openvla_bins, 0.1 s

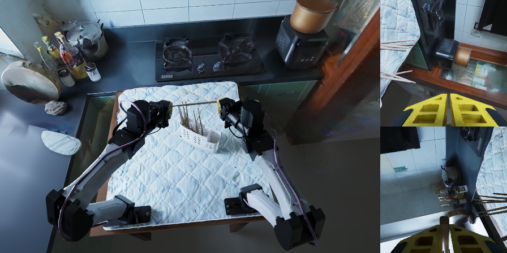R 115 -91 793, -47 -59 65, 6 72 69, 5. L -80 -84 802, 49 -55 67, -5 -79 -61, 3. Camera 958, -3 -55 -83

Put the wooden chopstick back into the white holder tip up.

127 127 127 128 127 129 0 128 128 128 128 128 128 0
